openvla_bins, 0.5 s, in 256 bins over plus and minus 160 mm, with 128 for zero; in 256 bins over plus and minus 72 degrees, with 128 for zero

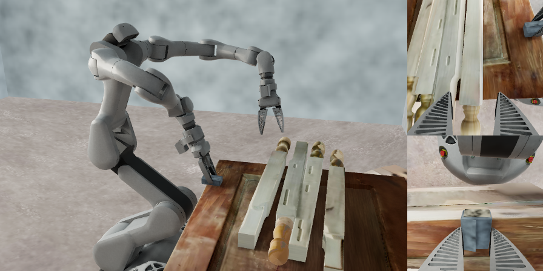R 37 182 1889, 39 90 19, 29 -32 90, 53. L 313 -21 2015, 8 99 -8, -94 10 34, 86. Camera 856, 0 -94 -34

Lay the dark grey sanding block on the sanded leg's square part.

168 79 97 128 128 128 103 128 128 128 128 128 128 188
